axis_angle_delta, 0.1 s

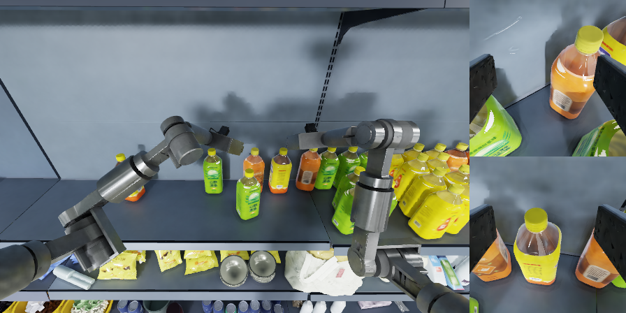R 688 -242 292, 84 13 -53, 16 -99 0, 65. L 708 -6 266, 69 -44 -58, -54 -84 0, 66. Base. Head 0 34. Camera 57 0 653, 83 -2 -55, -2 -100 0

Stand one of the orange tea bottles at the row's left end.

right gripper: 6.6
left position: -0.8 -2.5 0.2; rotation: -0.19 -0.34 -0.92 5.7; gripper: 6.6
base: 0.0 0.0 0.0
head: 0.0 -0.1
